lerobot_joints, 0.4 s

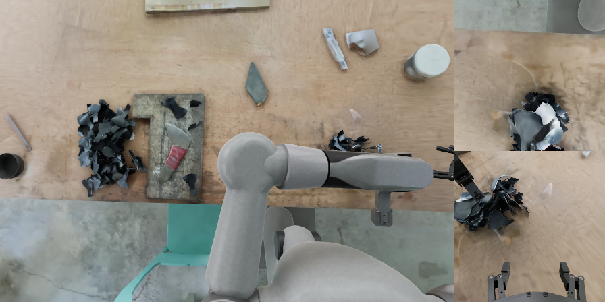R joints -50 57 51 -103 27 17 74, 299 -402 134, 39 58 -71, 82 -57 -3, 69. L joints -90 -11 103 -82 2 8 -66, 289 -197 95, 5 -20 -98, -7 98 -21, 5. Camera 301 192 855, 4 8 -100, -1 -100 -8
{"right_j1.pos": -49.5, "right_j2.pos": 57.2, "right_j3.pos": 50.8, "right_j4.pos": -103.3, "right_j5.pos": 26.5, "right_j6.pos": 17.5, "right_j7.pos": 74.0, "right_grip.pos": 100, "left_j1.pos": -89.5, "left_j2.pos": -10.6, "left_j3.pos": 102.9, "left_j4.pos": -81.8, "left_j5.pos": 1.5, "left_j6.pos": 8.4, "left_j7.pos": -66.4, "left_grip.pos": 8}

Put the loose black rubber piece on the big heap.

{"right_j1.pos": -49.5, "right_j2.pos": 57.2, "right_j3.pos": 50.8, "right_j4.pos": -103.3, "right_j5.pos": 26.5, "right_j6.pos": 17.5, "right_j7.pos": 74.0, "right_grip.pos": 100, "left_j1.pos": -94.5, "left_j2.pos": -9.6, "left_j3.pos": 102.3, "left_j4.pos": -84.0, "left_j5.pos": -3.0, "left_j6.pos": 8.7, "left_j7.pos": -66.6, "left_grip.pos": 0}
